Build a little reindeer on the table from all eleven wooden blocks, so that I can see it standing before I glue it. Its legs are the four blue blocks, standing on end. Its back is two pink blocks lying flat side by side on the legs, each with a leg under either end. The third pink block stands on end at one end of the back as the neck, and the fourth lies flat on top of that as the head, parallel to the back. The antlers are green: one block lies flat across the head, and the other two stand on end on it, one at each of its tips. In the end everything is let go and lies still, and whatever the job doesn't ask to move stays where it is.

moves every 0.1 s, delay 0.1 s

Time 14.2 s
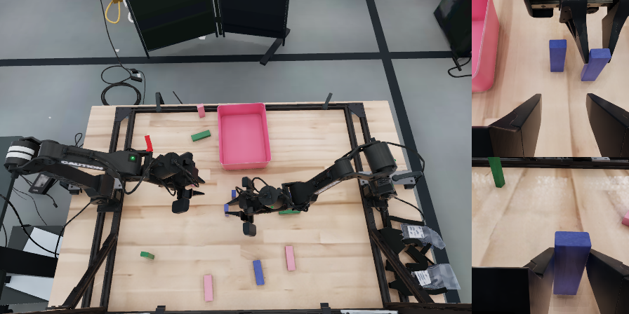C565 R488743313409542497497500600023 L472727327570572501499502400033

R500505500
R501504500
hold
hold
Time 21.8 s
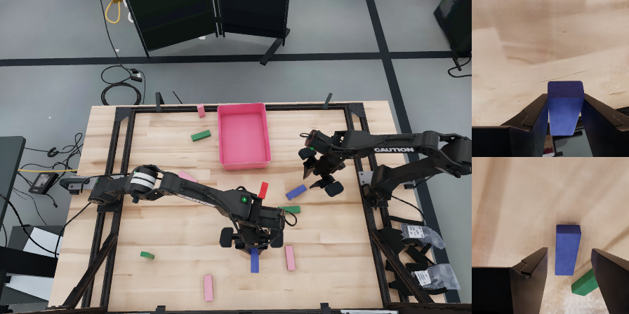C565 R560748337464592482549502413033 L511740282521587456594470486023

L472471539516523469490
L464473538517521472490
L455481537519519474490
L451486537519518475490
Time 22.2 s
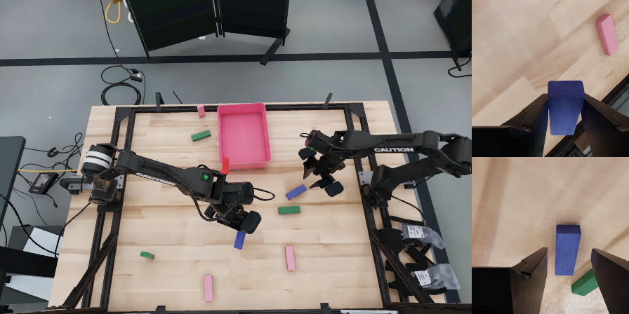C565 R560748337464592482549502413033 L498729297544584466567445450023

L450497536522517475490
L452503535524517475490
L463510535529517474490
L474513535532516474490
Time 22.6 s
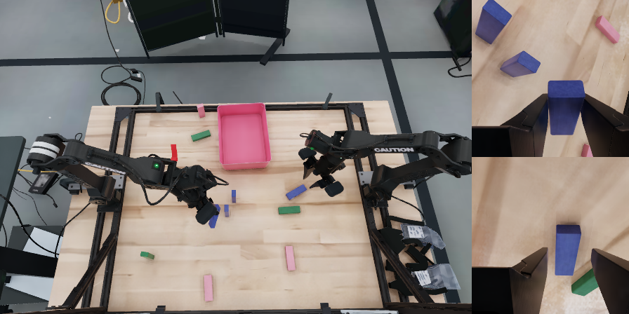C565 R560749337464592482549502413033 L479729311564574479531450419023

L496511533536514475490
L514508533539512476490
L525509525531509482490
L528515519523505488490
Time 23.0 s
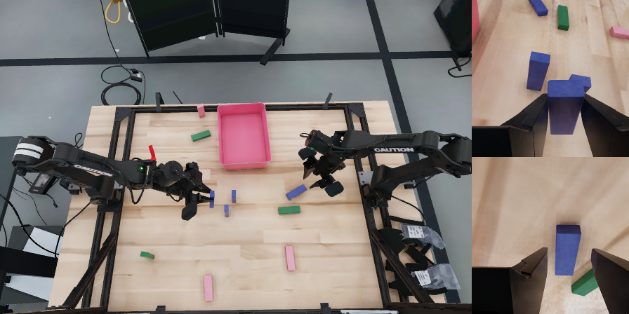C565 R560749337464592482549502413033 L482733324583556498503491400023

L523517509512502494490
L516519504506501497490
L511515501
L508512500
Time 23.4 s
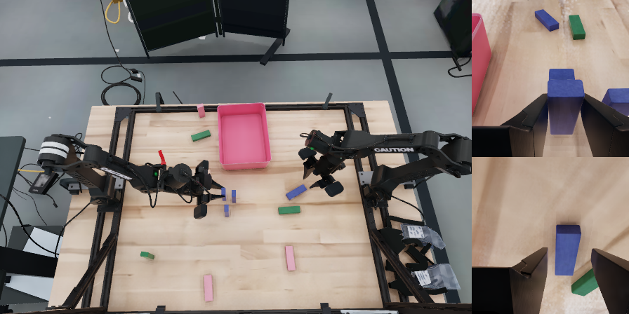C565 R560749337464592482549502413033 L489740327586551502501502400023

L504505500
L502502500
hold
hold
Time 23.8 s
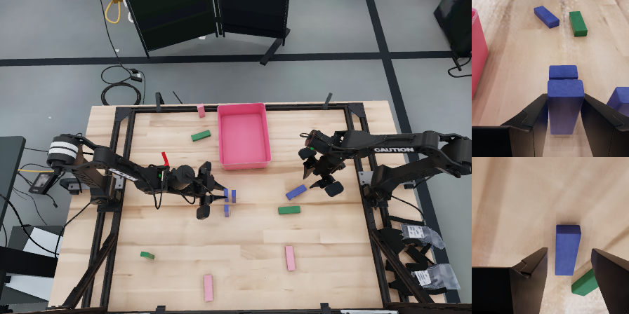C565 R560749337464592482549502413033 L490742327586551502501502400023

hold
hold
R496504498500500501512 L501502499
R494508496499499501512 L501504499
R492512495499499500508 L501506499
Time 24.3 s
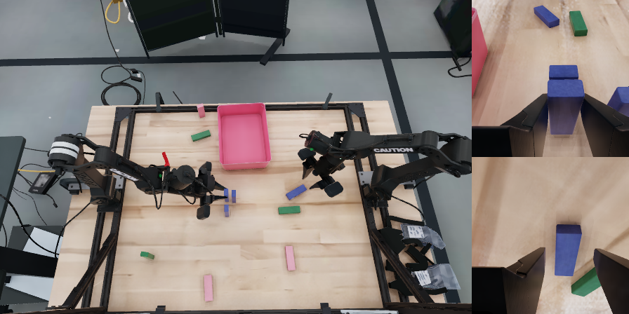C565 R558750336463591482549502413044 L490742327586551501501502400023

R492515495 L500507500
R493515495 L500505500
R495514496 L500503500
R496511498
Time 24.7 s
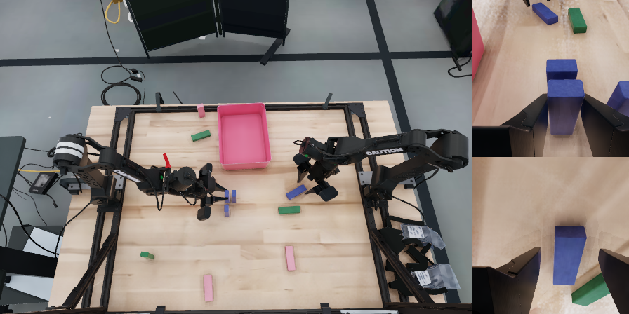C565 R556755334464591481550502413045 L491744326586551501500502400023

R497509498
R498504499
hold
hold
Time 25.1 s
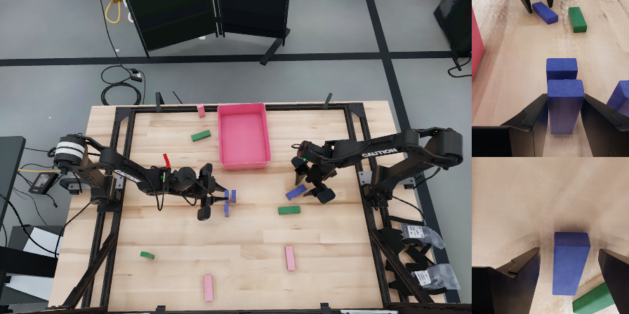C565 R555758334464591481550502413045 L491744326586551501500502400023

hold
hold
R500500500500500501470 L500500500499500500514
R499500500500500501470 L500501500499500500511
R500501500500500500481 L500501500500500500507
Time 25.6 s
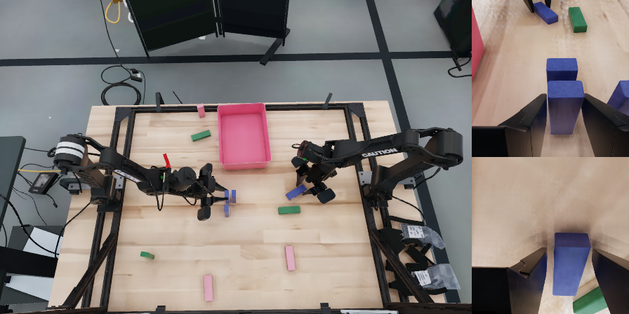C565 R555758334463591481550502413024 L491744327586551501501502400033

R500500500500500500492
R500500500500500500492
R500500500500500500492
R500493500 L496497500
R500486500 L492494500
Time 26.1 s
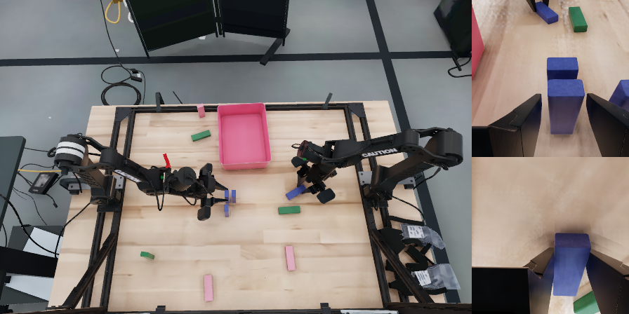C565 R555757334463591481550502413024 L490744327586551501500502400033

R498475500501499501490 L485492500
R497468501502498501490 L482489500
R486471502510485507490 L476490492503505504500
R477478502519473512490 L472490484506510507500
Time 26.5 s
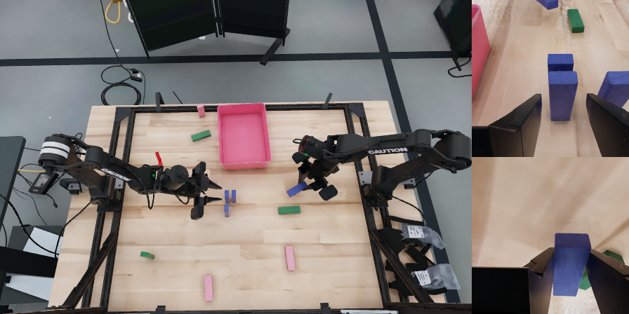C565 R553747334462591482555507417024 L483740326585552500499502400033

R469488502525466515490 L479496466512520514500
R467494501527466515490 L488500451516529519500
R466496499528466515490 L501497444518533519500
R465495497529465515490 L509496443517534517500
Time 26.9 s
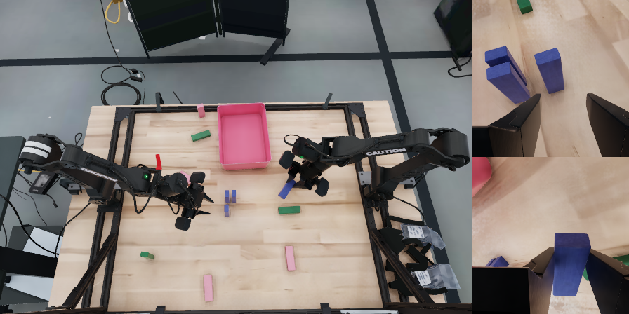C565 R540744335449585491581544461024 L478739308568572484462516409033

R465494494530466514490 L514496441515534515500
R466494492531467514490 L515497440513533515500
R466492490532469514490 L508500440513533515500
R467491489532470514490 L502501439513534514500
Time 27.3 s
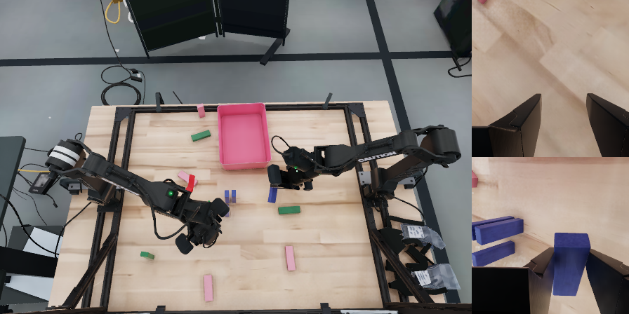C565 R526742332435576497573564522023 L484738285540588474422517440033

R469490486533471514490 L492503442511534513500
R470489484535471514490 L484505446510533514500
R473488481536473514490 L481510458508526511500
R473486480537475514490 L483514467506520508500
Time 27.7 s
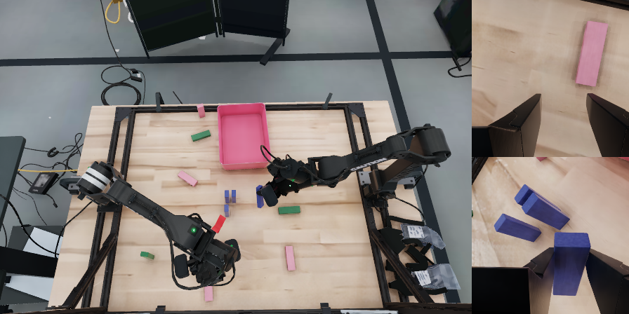C565 R513737325421561498540553575023 L479740263510596475402506483033

R474487478537477514490 L490518480503511505500
R474488477538478514490 L495518487501505502500
R474497480531483512490 L499511495
R473505483525487510490 L500504498
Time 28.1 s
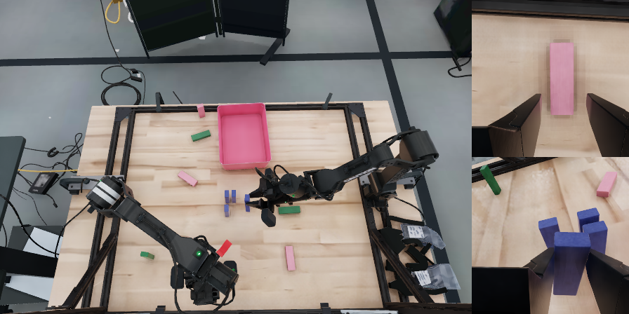C565 R503733316411545497504513599023 L476747257504597477400502493033

R478513491514494506490
R482515497507497503490
R488514500
R490511500
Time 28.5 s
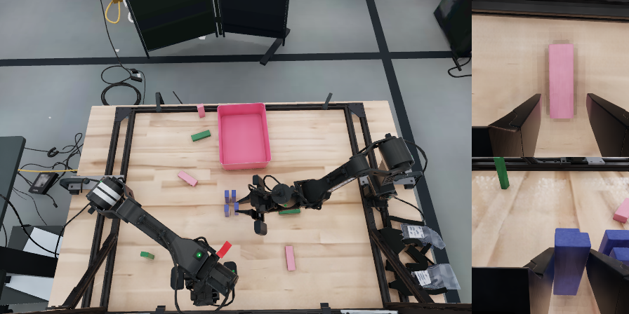C565 R496739314409541498498500600023 L476747258504597477400502493033

R495505499
R498500499
hold
hold
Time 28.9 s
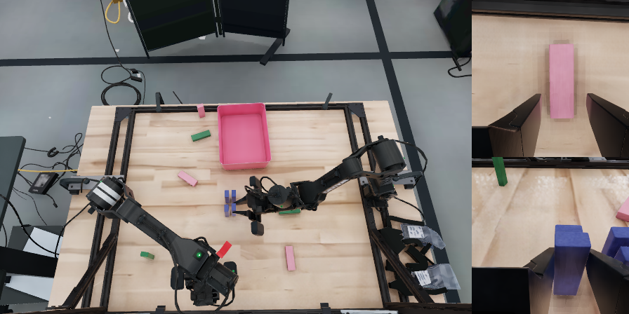C565 R494741313409541497497500600023 L476747258504597477400502493033

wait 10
R500502500 L499507499500500500512
R500505500 L500514497500500500512
R501508500 L500520495500500501508
R501509501500501499490 L500522494
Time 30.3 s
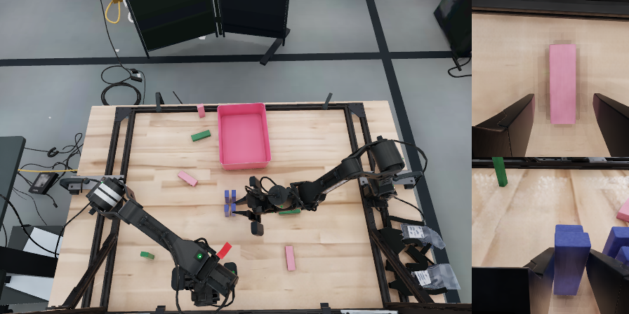C565 R494742313408540497497500600023 L476751257504597477400502493045

R500507500 L500518495
R500504500 L500515496
R500502499 L500508497
L499503499
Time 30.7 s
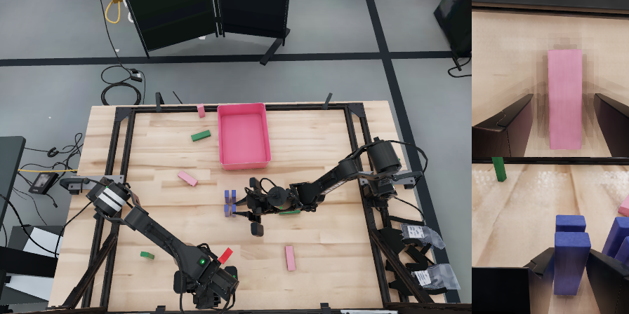C565 R494744313409541498497500600023 L476757255503597477400502493045

hold
hold
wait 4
R500500500500500500514 L500500500500500500470
R500500500500500500511 L500500500500500500470
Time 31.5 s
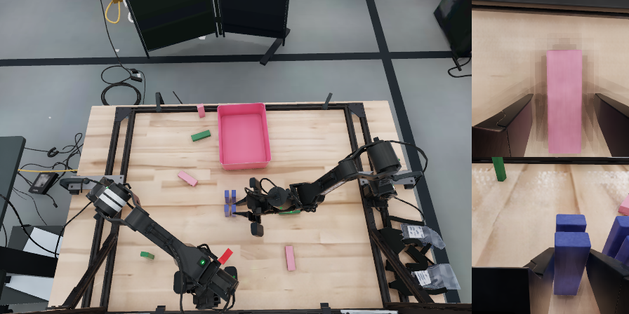C565 R494744313409541498498500600025 L476757255503597477400501493034

R500500500500500500508 L500500500500500500481
L500500500500500500492
L500500500500500500492
L500500500500500500492
R505498499
R509497500
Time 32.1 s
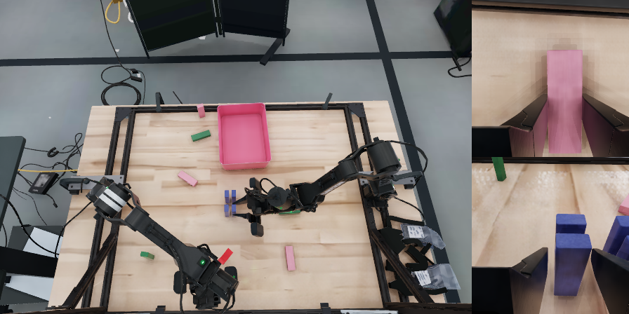C565 R495744313409541498498500600033 L476757255503597477400501493023

R515494499
R519492500
R526493492499499497500 L500494500
R530493486498498495500 L500487500
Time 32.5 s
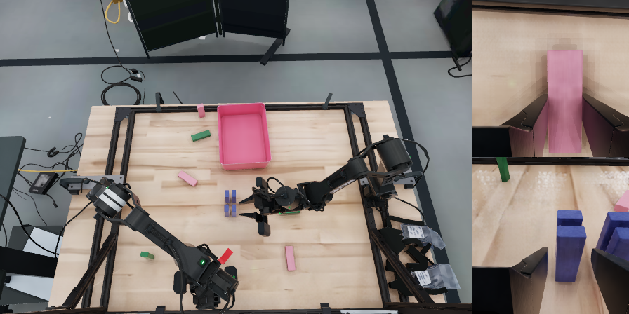C565 R502740313409542497497500600033 L476757255503597477400501493023

R530501468495497489500 L500478500
R528507454493496484500 L501473500
R531509449495496480500 L507468511
R535509450496496479500 L513465522501501499490
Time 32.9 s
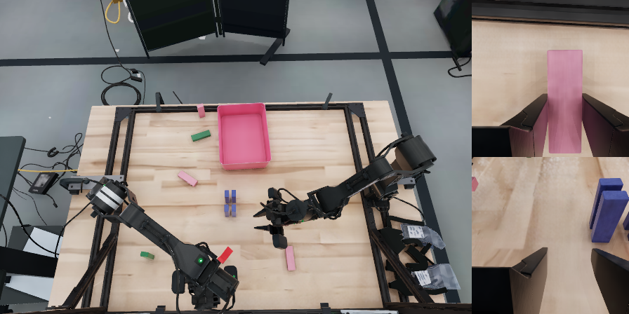C565 R515742297420559490493508599033 L477747256503597477400501493023

R541505456499497479500 L520470538
R545502460500498480500 L524476548501502499490
R548499469503499482500 L524482555501502500490
R549496475504499484500 L521482556501502500490
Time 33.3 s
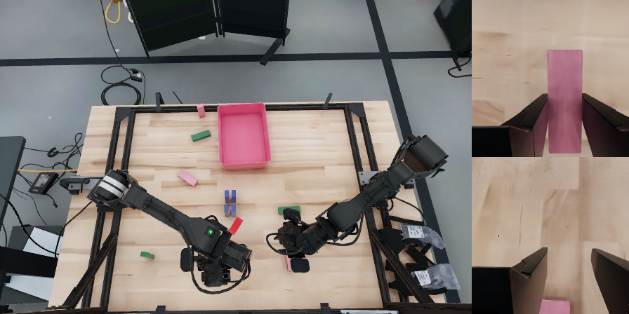C565 R533743281439579489493509599033 L486737275503597478400502494023

R541501483505499486500 L516482557501502500490
R531506489505500489500 L513483558
R513513495504500494500 L509482559500502500490
R501516498502500497500 L506482559500503500490
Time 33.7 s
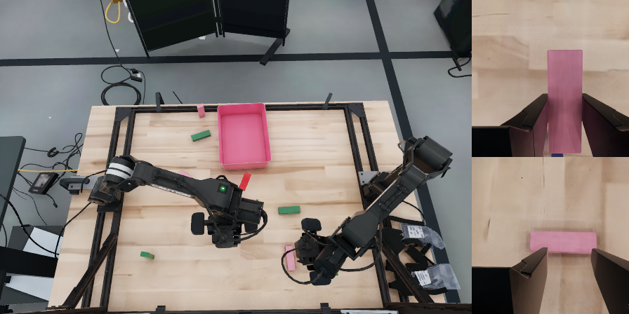C565 R546745277452588495493502600033 L491730298502598478400501497023

R497510500 L501486557
R499503500 L498489555500502499490
L498503538
L499516523499501500490
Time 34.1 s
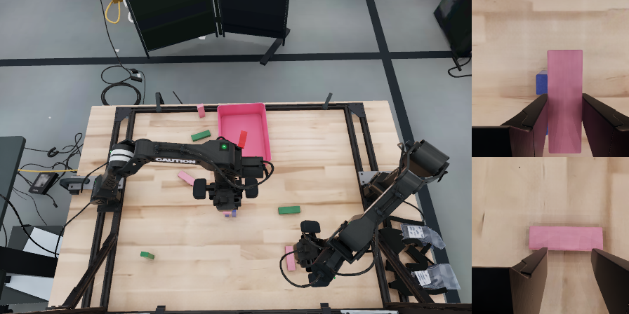C565 R544748277452588495493502600033 L490726319502597477400502500023

L499522508
L499520502
L500515498
L500512498
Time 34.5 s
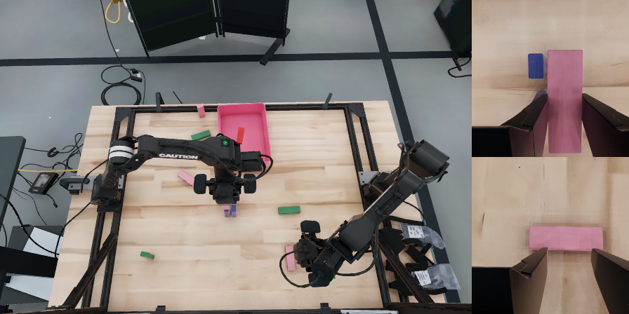C565 R544748277452588495493502600033 L490734320501597477400502500023

L500506499
L500502500
hold
hold
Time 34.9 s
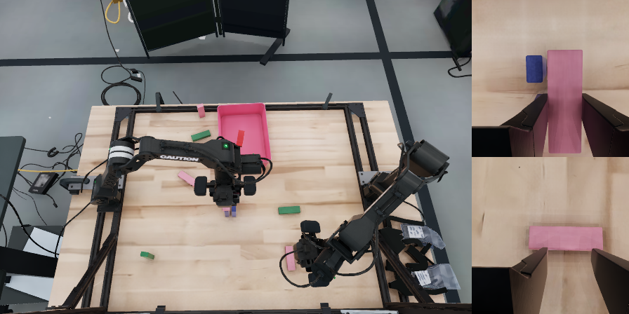C565 R545748277452588495493502600033 L490736320501597477400501500023

hold
hold
R499503500500500500540 L500501500
R497506499500500501540 L501503501501500499490
R496509499500500500534 L500506500
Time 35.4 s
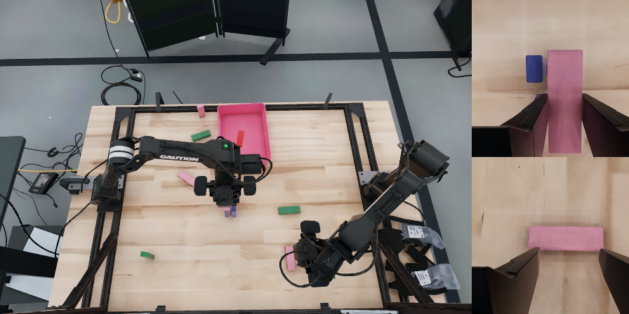C565 R544749276452588495493502600065 L490736320502597477400502500023

R496509500500500500515 L500507501
R495508500501500500506 L499505501
R495509500 L500504500
R495508499 L500503500
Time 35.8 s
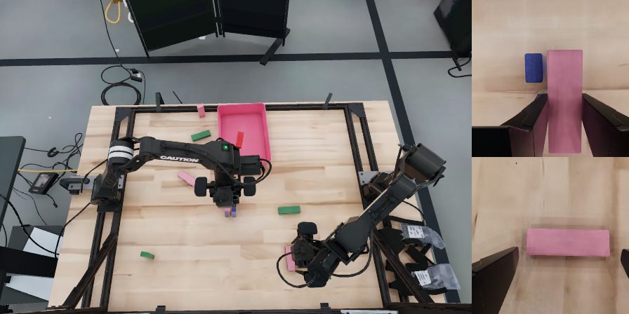C565 R543752276453588496493501600080 L490738320502597477400503500023

R495507500 L499502500
R496506500
R497506500
R497505500
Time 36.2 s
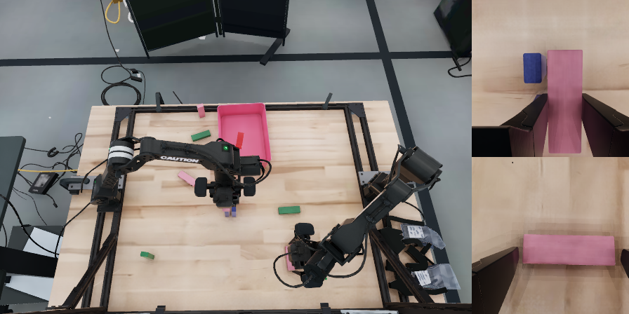C565 R541755276452588496493501600080 L490738320502597477400502500023

R498505500
R498505500
R498504499
R498503500
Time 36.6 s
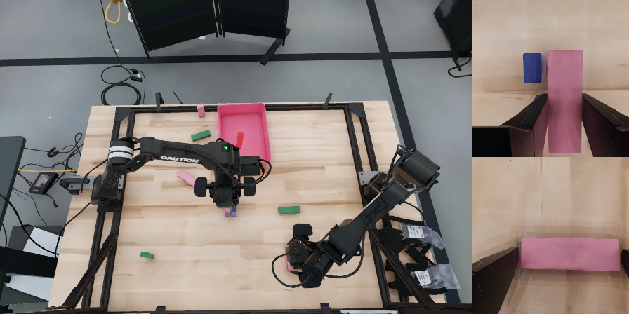C565 R540757276452588496493501600080 L490738320502597477400502500023

R498502500
hold
hold
hold
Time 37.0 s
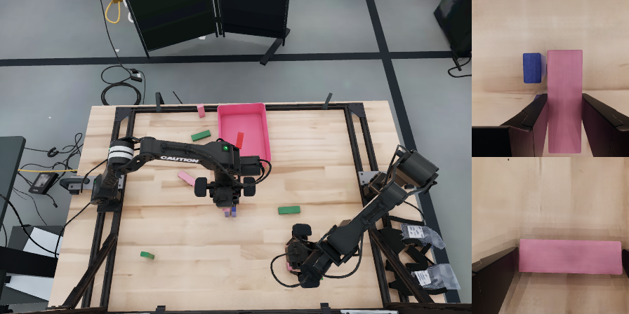C565 R540757276452588496493501600080 L490738320502597477400502500023

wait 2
R500500500500500500486 L501500500500500500514
R500500500500500500486 L500500500500500500513
R500501500500500500491 L500500500500500500510
R500500500500500500493
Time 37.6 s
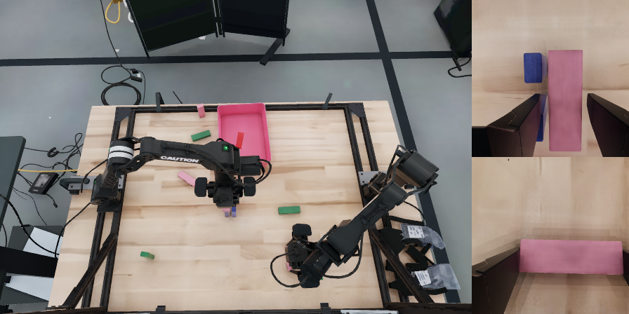C565 R540757276452588496493501600074 L490738320502597477400502500035

R501501500500500500493
R500500500500500500493
R500493500 L500495501
R500485500 L500490502
R499473500 L500483504
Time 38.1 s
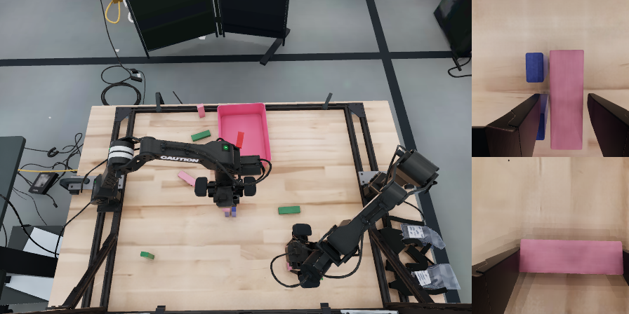C565 R540755276453588496493501600074 L490737321503597477400503500035

R498466501 L500478506
R482462512 L501475517500493499500
R466461522500501499490 L502474527500486498500
R453466536500502499490 L502484544500474497500
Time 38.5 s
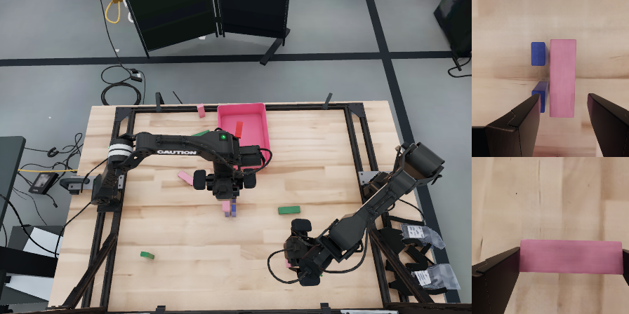C565 R533741280453588496494501600073 L490727327505597478400503491035

R450471542500502500490 L502492554499467496500
R452475549500502500490 L499499560499462495500
R456476551 L496500559498462494500
R461477556500502501490 L491501557498462494500
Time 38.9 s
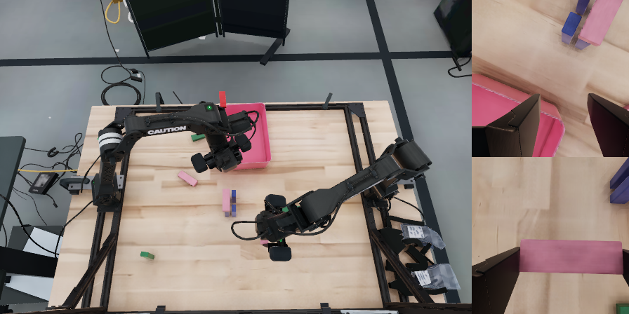C565 R513730298454589497497502600073 L489726350521596484417509445035

R464478558 L488502558497462494500
R470493550501501502490 L483502557497463493500
R474506540 L480501556497463493500
R483518520 L476501554497463492500
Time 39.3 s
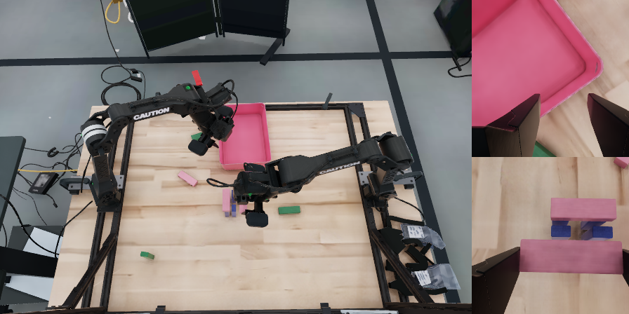C565 R500728317453588498499502600073 L483726373535593496457512410035

R488520509 L473501553496462492500
R493518501 L468501551496463491500
R496514501 L466500549496463490500
R498507500 L465503545497465490500
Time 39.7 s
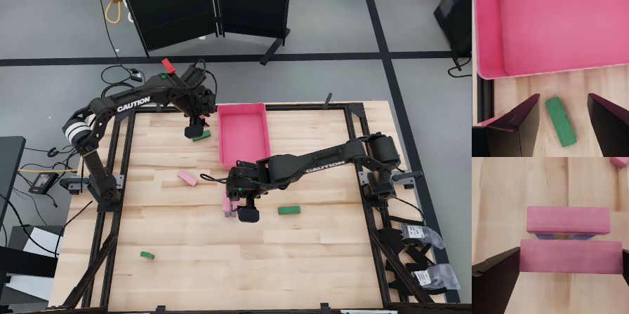C565 R497735320453588498499502600073 L470727393544589513509510401035

R499502500 L465505542497466490500
L473509535497473491500
L481511529498479493500
L493514518499487496500
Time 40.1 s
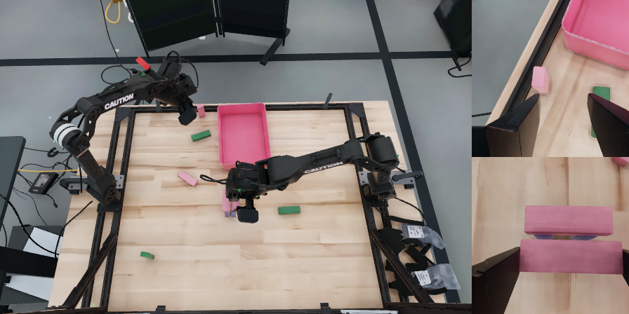C565 R496735320453588498499502600073 L458730407546584528548503412035

L500516512499493497500
L502510506
L501503502
hold
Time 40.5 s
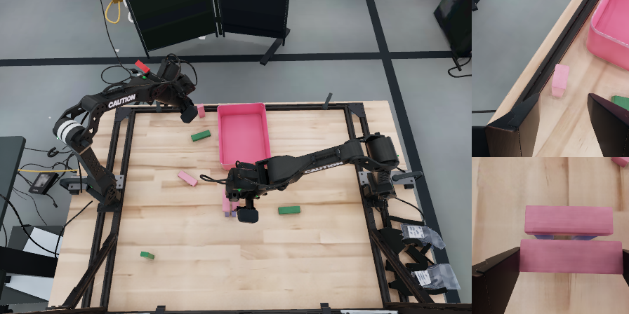C565 R496735320453588498499502600073 L458734411546583530553501415035

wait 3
R500503500 L502503502501504501500
R500505500500500501490 L503506503500508501500
R499506500 L506512505500513501500
R498507500 L508515507500515500500
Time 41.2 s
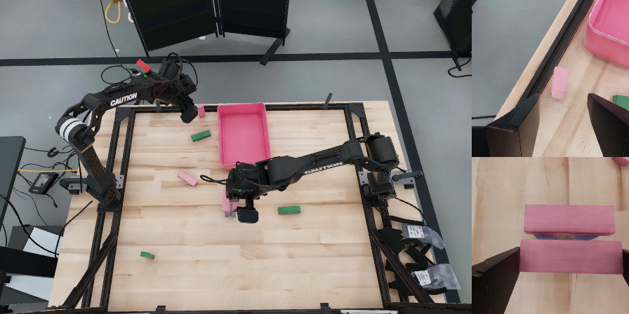C565 R496737320452588498499502600073 L460736412548584526545502411035

R497505500 L510518507501511500500
R498504500 L511517506501505500500
R498502500 L509514503
R498501500 L507511502
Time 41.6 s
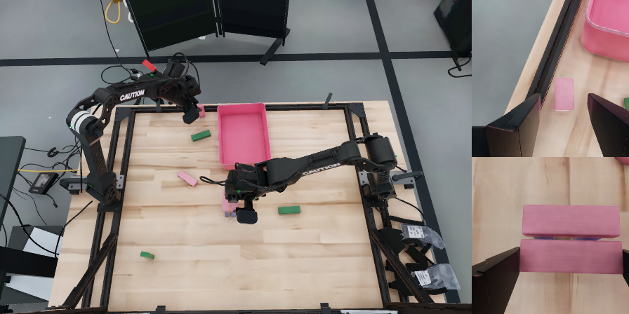C565 R495738320452588498498502600073 L463743414551583521535502407035

L503506502
L500503501
hold
hold
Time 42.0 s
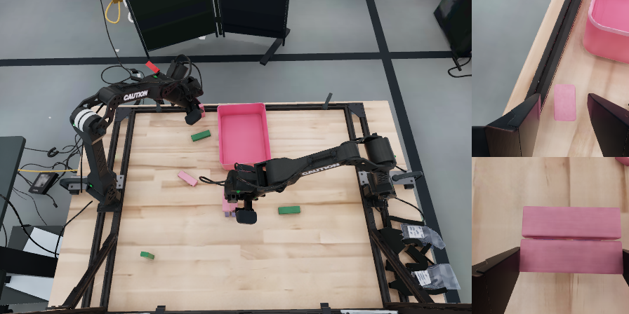C565 R495738320452588498498502600073 L464744414551583521536502407035

hold
R500500500500500500514 L500500500500500500473
R500500501500500500508 L500501500500500500473
R501500500500500500506 L500500500500500500483
L500501500499500500495
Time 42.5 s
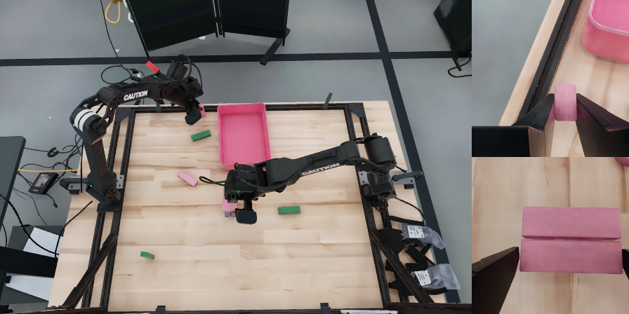C565 R495738320452588498499502600080 L464744414551583522536502407014

L501500499499500500495
L500500499500500500495
R501499500 L499492500
R503496500 L500485500
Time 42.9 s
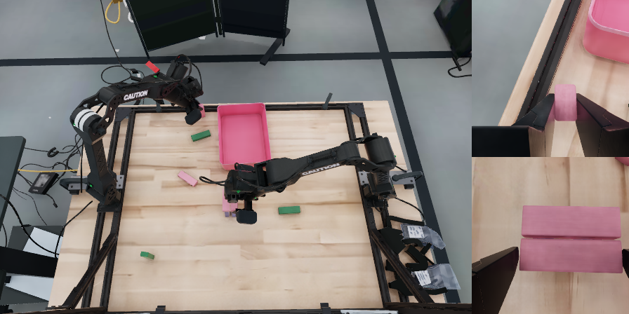C565 R495738320452588498498502600080 L464744414551583521536502407014

R504493500 L501475500
R505491500 L502469498
R506489500 L512460488500502500490
R507486500 L522454479499503501490
